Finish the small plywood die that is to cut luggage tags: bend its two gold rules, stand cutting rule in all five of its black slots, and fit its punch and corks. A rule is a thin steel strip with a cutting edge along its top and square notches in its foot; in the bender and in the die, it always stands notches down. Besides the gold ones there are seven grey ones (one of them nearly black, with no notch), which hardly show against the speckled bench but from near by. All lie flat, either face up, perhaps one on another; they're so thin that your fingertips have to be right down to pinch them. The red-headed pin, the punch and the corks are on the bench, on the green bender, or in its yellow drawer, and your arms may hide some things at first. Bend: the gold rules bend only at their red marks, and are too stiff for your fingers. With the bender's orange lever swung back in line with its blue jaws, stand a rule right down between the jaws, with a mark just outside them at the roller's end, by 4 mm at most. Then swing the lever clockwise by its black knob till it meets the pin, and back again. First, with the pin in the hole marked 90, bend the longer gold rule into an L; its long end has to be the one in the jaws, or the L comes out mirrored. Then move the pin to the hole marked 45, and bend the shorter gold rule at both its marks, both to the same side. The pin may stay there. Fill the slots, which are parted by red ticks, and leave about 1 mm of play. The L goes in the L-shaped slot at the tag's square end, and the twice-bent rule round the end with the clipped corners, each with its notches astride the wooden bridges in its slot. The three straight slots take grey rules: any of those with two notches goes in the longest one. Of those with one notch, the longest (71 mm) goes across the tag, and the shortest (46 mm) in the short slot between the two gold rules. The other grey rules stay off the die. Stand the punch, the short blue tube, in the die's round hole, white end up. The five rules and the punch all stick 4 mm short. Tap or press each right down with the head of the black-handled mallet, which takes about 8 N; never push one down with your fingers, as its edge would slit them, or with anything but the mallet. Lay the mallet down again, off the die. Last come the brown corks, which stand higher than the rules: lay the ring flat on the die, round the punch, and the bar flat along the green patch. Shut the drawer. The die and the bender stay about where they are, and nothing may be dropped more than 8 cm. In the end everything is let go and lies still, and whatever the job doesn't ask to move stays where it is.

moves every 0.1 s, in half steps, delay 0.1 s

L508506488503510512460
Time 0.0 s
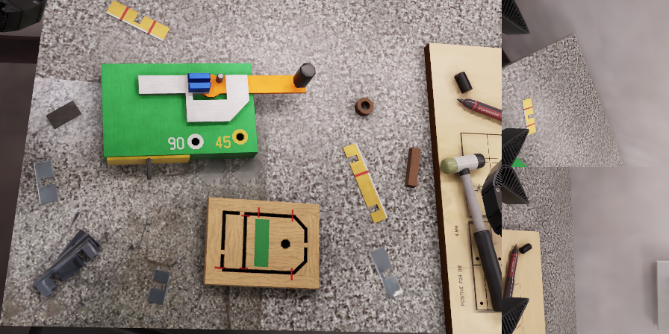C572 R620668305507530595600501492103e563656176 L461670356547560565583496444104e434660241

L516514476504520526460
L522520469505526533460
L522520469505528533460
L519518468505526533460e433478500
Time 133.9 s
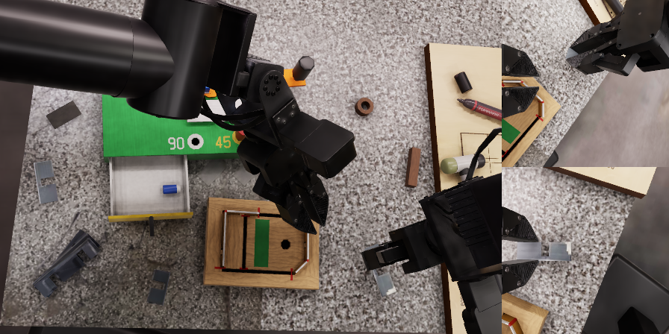C572 R579707275487599496407486467022e622602229 L556699284549571449427500431012e448616302

R452480531495508530490 L492470501504506498500
R457482526497508525490 L482442503510510498500
R459484521497506523490 L479426507514512497500
R475492513497504514490 L487454505508508499500
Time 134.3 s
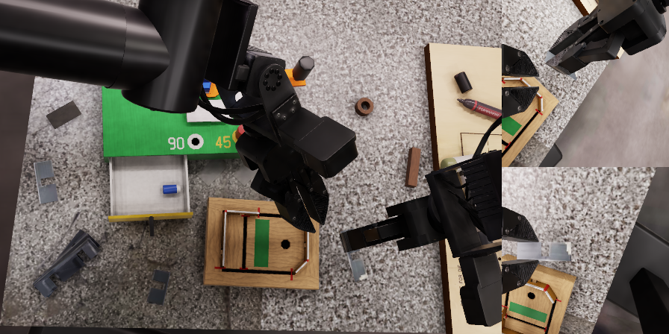C572 R570703280466594494410466473022e621602231 L554692284547572449424503435012e445613303

R475492513497504514490 L487456505508508499500
R463486515494504522490 L479444502512510497500
R459486521495506524490 L479430507514512497500e468468507
R452482524494508528490 L471438510518518497500e467470505
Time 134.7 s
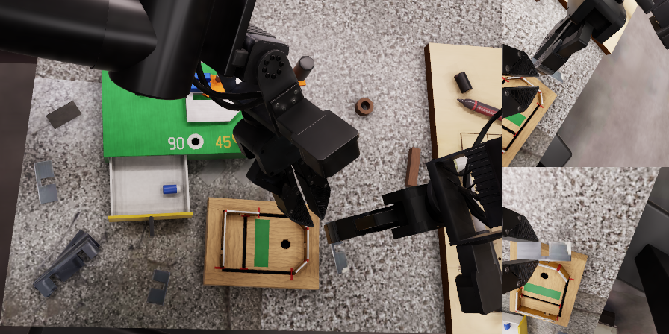C572 R563701283453588492415453477022e619603233 L550682285545575451420509440012e440605306

R443480524493508535490 L466446506522522495500
R438480528494508537490 L457464505526524494500
R440482527493510535490 L452480509527526493500
R440480527493510535490 L447498509526526496500
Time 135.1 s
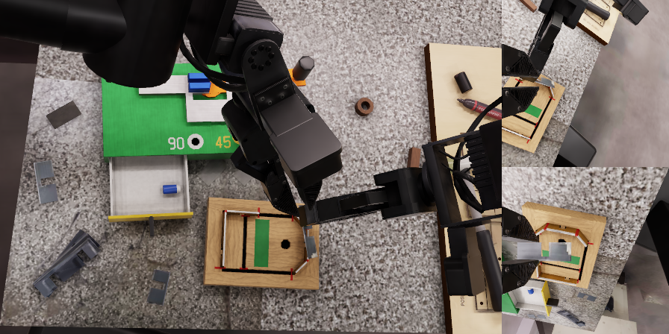C572 R552697287432573492428432485022e616607237 L543673286540581458413520456012e434599306

R440480527493508535490 L449504508526526496500
R438480528492508538490 L450510505526526496500
R437480526492508538490 L450514505526526496500
R465492514495506519490 L468510502516516498500
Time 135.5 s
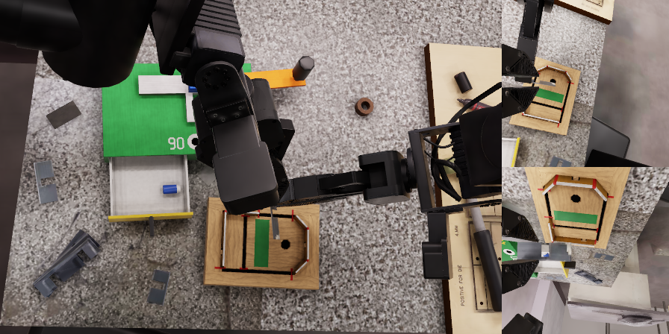C572 R539692293415552493449414493022e611611241 L533674288536587467407530478012e427595305

R469494513496504517490 L476512499513512499500e482508492
R464484517497506523490 L476516499514514498500e482510492
R459488515496506521490 L476518495512514497500
R475494508496504512490 L485512495506508500500
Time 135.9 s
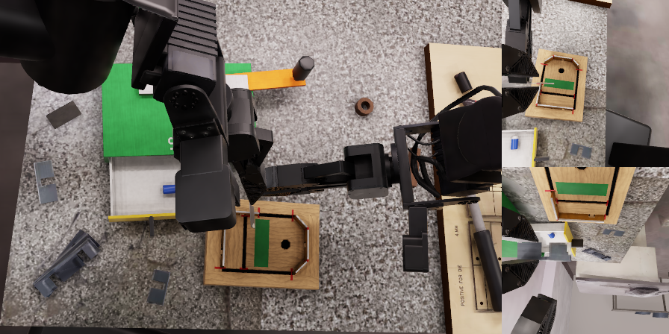C572 R533690296408538495462408497022e607615244 L528676289535590474406534491012e423596304

R489496505 L495516493502504499500
R495496504 L501520493
R497496503 L501524491
R497496503 L503520492
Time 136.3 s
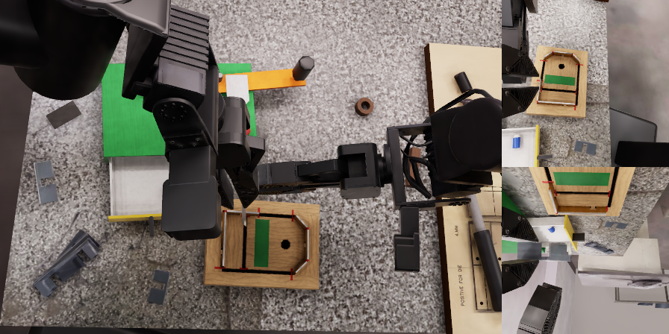C572 R531689296406535496465406499022e605617245 L527679288535590475406535494012e422596304

R497496503 L504516494501502502500
R497496503 L502516495
R497496503 L502516495
R496496502 L502516495
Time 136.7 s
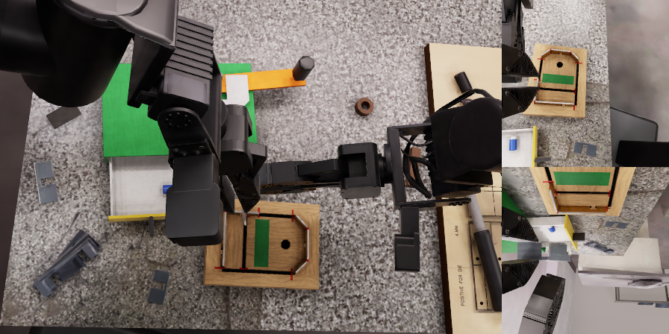C572 R531689296406535496465406499022e605617245 L528682288534590475406534495012e424598304

L502512495
L500506496
hold
hold
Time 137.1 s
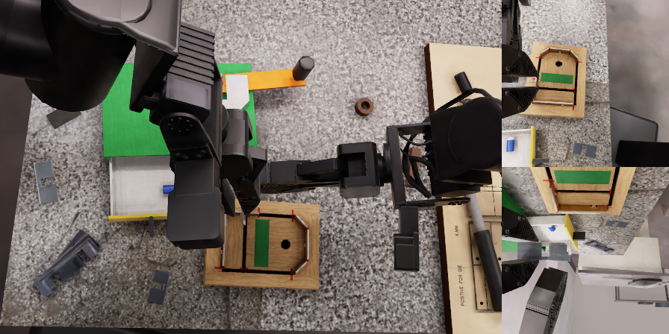C572 R530689296406535496465406499022e605617245 L528683287534590475406534495012e424598304

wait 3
L502508499502502499500
L504512498
L504514498
L504512498
L504512498
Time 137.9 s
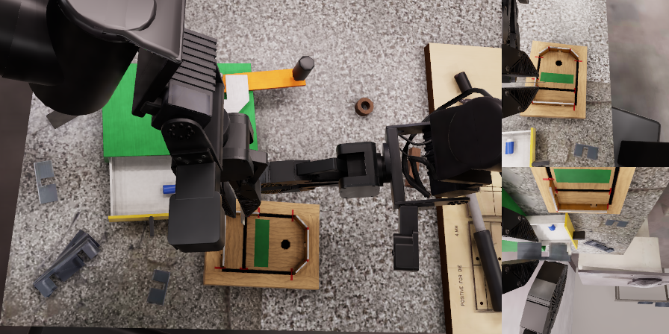C572 R530689296406535496465406499022e605617245 L529686287534591475406535496012e425599304

L504512498
L502508499500500500488
L501502497500502500488
L500500500500502500493
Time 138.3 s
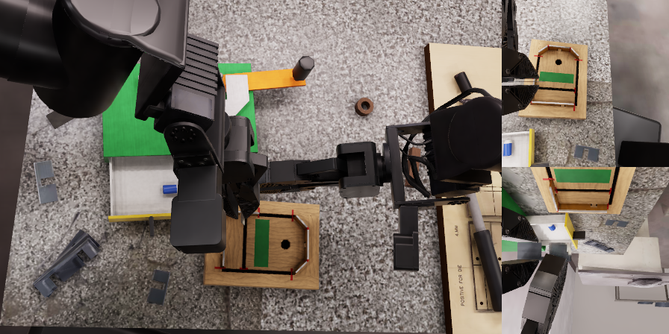C572 R530689296406535496465406499022e605617245 L529687287534591475406534496004e426600304

hold
hold
hold
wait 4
R500500500500500500514
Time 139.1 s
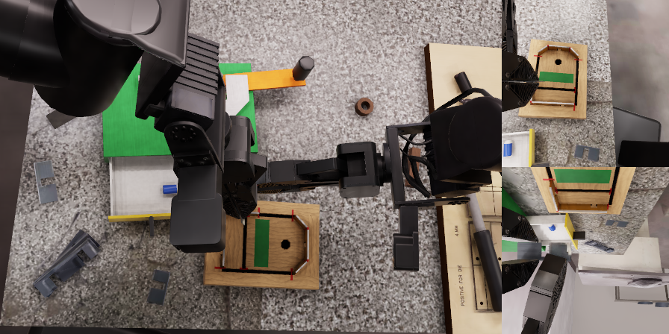C572 R530689296406535496465406499022e605617245 L529687287534591475406534497001e426600304

R500500500500500500513
R500500500500500500510
hold
hold
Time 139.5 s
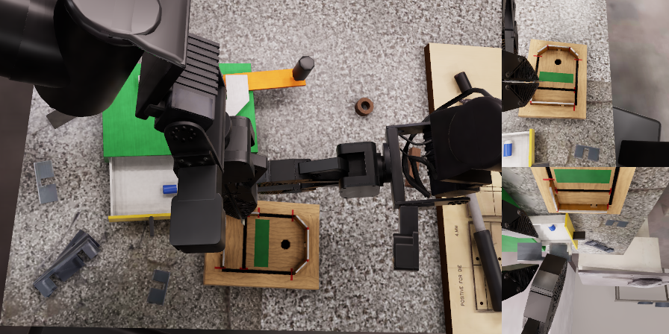C572 R530689296406535496465406499033e605617245 L529687287534591475406534497001e426600304

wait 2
R503500501
R507498501
R531492502 L507510486495490509499
R551486503 L513522475489480520499
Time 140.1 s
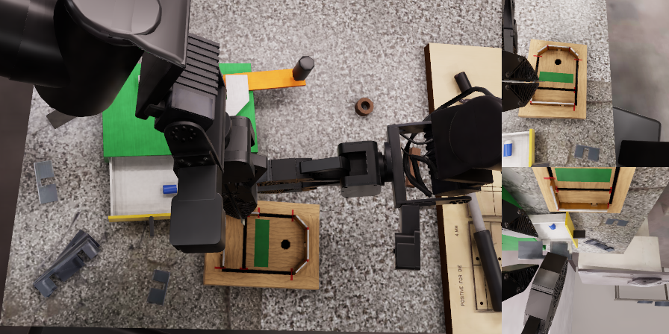C572 R531688296406534496466406498033e606616245 L529688287533591475406533495001e427601304

R562484505 L519526462488478522499
R561484505 L522526463488478522499
R553492502500500485500 L520524459488480522499
R546500501500500470500 L522524463489478522499
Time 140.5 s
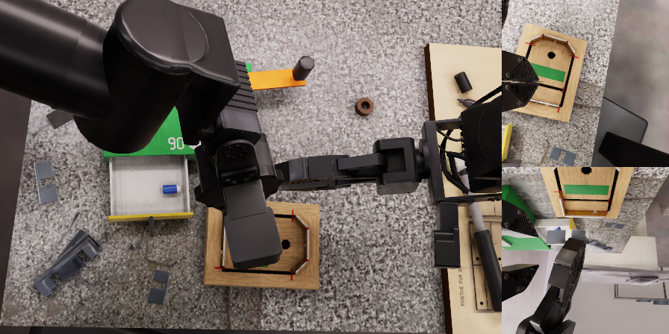C572 R542685297407536496464407499033e608612244 L532693282522593472404516477001e436604305

R538496502503500464500 L520526466491480521499
R536494503503500464500 L519530466492482518499
R537496500503500464500 L512534478496490510499
R538496502503500464500 L505540487
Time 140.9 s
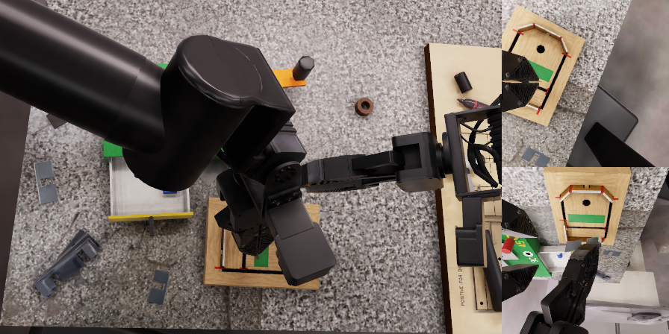C572 R550685296419559496441419498033e613606242 L535699276513594470407501463001e447608305

R537496500503500464500 L500528496e503524492
R535498501504500464500 L498510496e498516494
R537498500503498464500
R536500498502498462500
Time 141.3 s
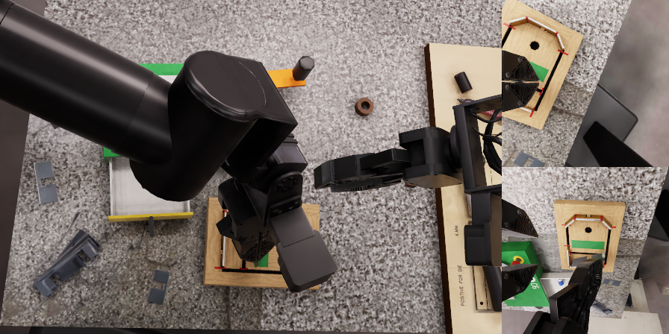C572 R557685296438578497422437497033e616601240 L536703275513594470407500463001e448611304

R536500498502500462500
R536500498502500462500
R538500497502500462500
R536500498503498464500
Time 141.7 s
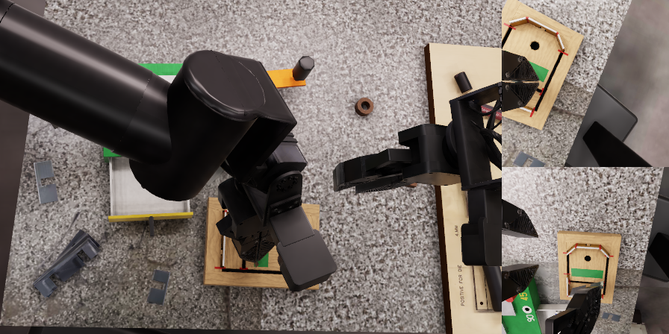C572 R564685296461592498408461497033e617596240 L536703275513594470407500463001e448612304

R533500497502498467500
R527500497501500471500
R519500499502500478500
R510502498499500487500
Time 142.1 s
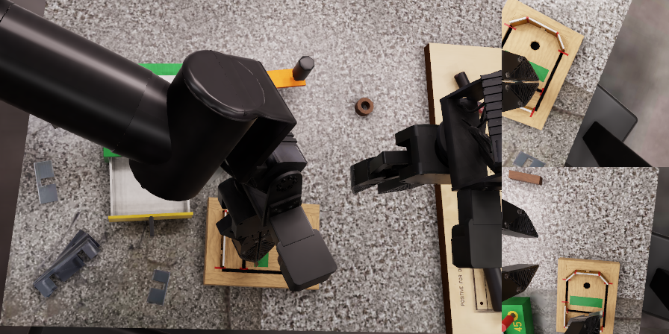C572 R571685296483599499402483496033e617592240 L536703275513594470407500463001e448612304

R508502499500498489500
R512502502501500487500
R511500500500500485500
R513500499500498485500
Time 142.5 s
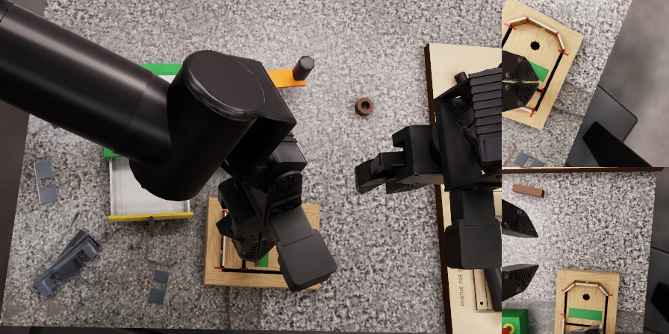C572 R573685296492600499400492496033e617591241 L536703275513594470407500463001e448612304

R513500499501498487500
R506500500501500491500
hold
hold
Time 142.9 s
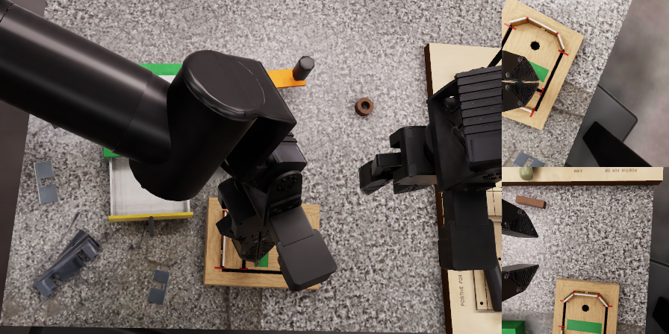C572 R575685296500600500400500496033e616590242 L536703275513594470407500463001e448612304

hold
hold
L497502499500516500499
L495502498500532500499
L496502502500538500499
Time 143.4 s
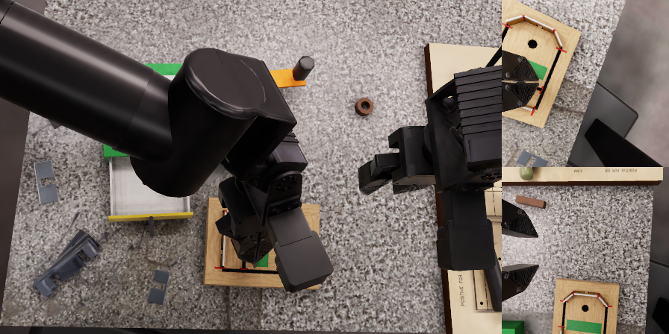C572 R575685296500600500400500496033e616590242 L535703275510594468405500470001e449611304

L497502503500538500499
L497504503503536501499
L496504502503536501499
L500502500500522500499e516508496
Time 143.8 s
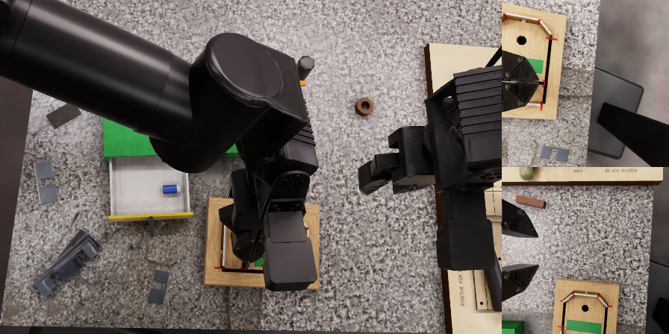C572 R575685296500600500400500496033e616590242 L534703275501594467400500497001e453610304

L502500504500506500499e503510497
L503500497
hold
hold
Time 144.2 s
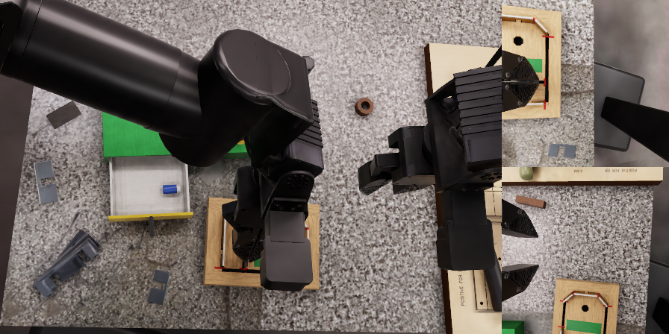C572 R575685296500600500400500496033e616590242 L534704275499594467400500503001e455610304

hold
L498502496
L498504496
L499506498
L500508500
L501508502
L500506500504502498499
L501506497511502500499
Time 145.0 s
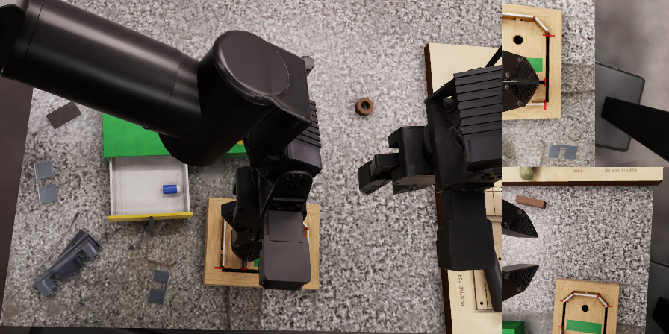C572 R575685296500600500400500496033e616590242 L534705275499594467400500503001e455611304

L500506494513500501499
L500502494508500499499e497508497
L500500496e495510498
hold
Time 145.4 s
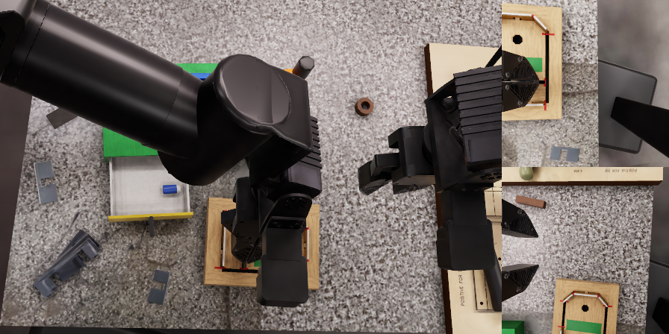C572 R575685296500600500400500496033e616590242 L534706275499597474400500503001e455611304

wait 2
L499504498
L499506498
L499504498
hold
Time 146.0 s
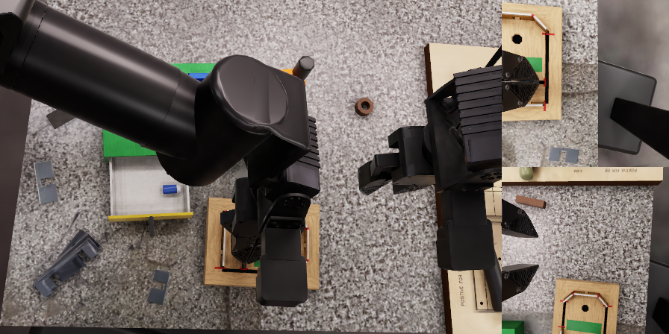C572 R575685296500600500400500496033e616590242 L534706275500596474400500503001e455612303

L499502498500502500514
L499502498500502500512
L499502498500500500510
hold
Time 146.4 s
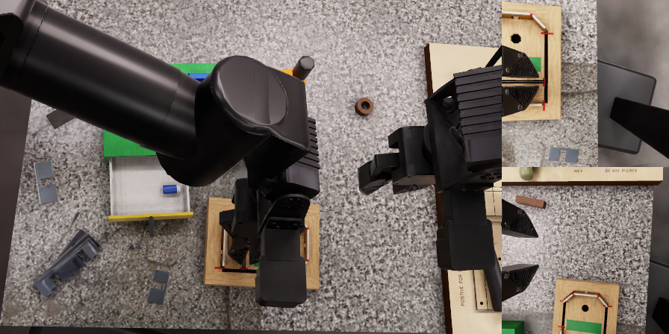C572 R575685296500600500400500496033e616590242 L534707275500596473400500503010e455612303

hold
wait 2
L500482500
L500464500
L473470498508504499523
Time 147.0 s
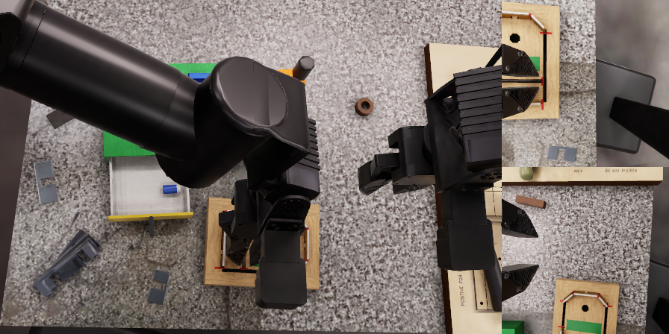C572 R575685296500600500400500496033e616590242 L534705274499596473400500503012e454611304

L444486495516510498523
L451496492511508500517e458498502
L451500492511506500506e457502500
L442504489514508498500
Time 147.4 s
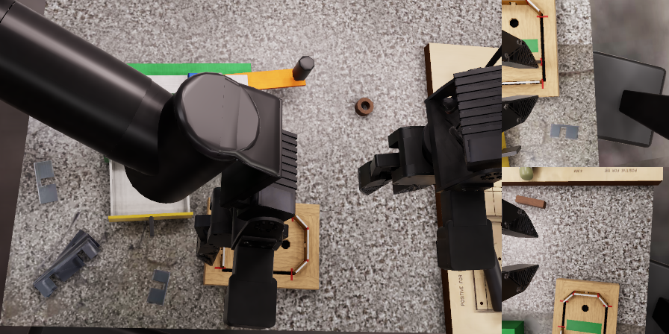C572 R575685296500600500400500496033e616590242 L526702273499598482400501508034e447609305

L430506481514510498500
L437504489514508498500
L444504491513508499500
L454504493511508500500
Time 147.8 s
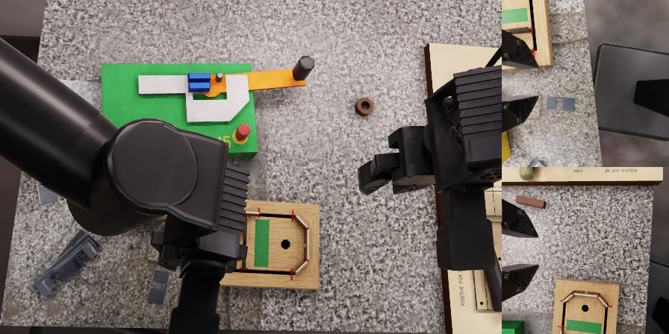C572 R575685296500600500400500496033e616590242 L514703271500600493401501514034e439608305

L463504494509506501500
L470504495507504501500
L481502497e485506495
L491508499e490510496
